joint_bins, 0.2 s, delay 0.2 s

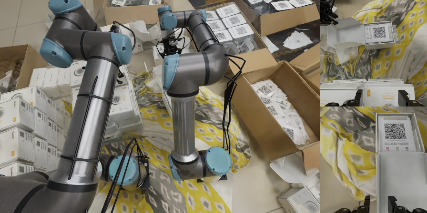R joints 91 -52 64 -74 -96 -12, 606 -85 144, -46 -12 -88, -26 97 0, 29. L joints 76 -110 97 -84 -104 -113, 372 181 410, 4 -25 -97, -99 -15 0, 56. Camera -111 41 973, 46 -2 -89, -9 -100 -2

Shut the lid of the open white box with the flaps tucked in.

128 126 130 126 128 128 0 128 128 128 128 128 128 163
